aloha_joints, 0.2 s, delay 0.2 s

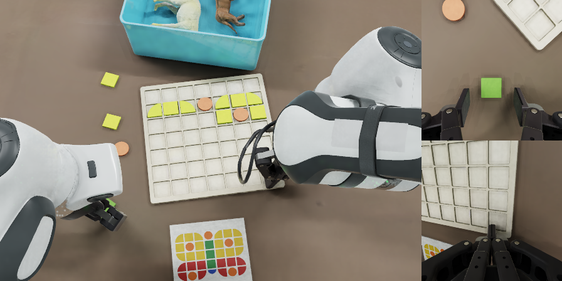R joints 5 4 32 -142 35 149 -4, 366 -67 19, -8 35 -93, 20 -91 -36, 0. L joints -18 -24 -31 -171 -31 162 16, 302 195 19, 20 -13 -97, -52 -85 0, 54. Camera -2 1 860, 46 3 -89, 7 -100 0
[-0.316, -0.416, -0.540, -2.985, -0.546, 2.835, 0.271, 0.62, 0.081, 0.066, 0.556, -2.487, 0.615, 2.607, -0.070, 0.00]

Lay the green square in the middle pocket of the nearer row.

[-0.306, -0.453, -0.565, -2.992, -0.582, 2.836, 0.283, 0.62, 0.083, 0.065, 0.564, -2.520, 0.669, 2.643, -0.112, 0.00]
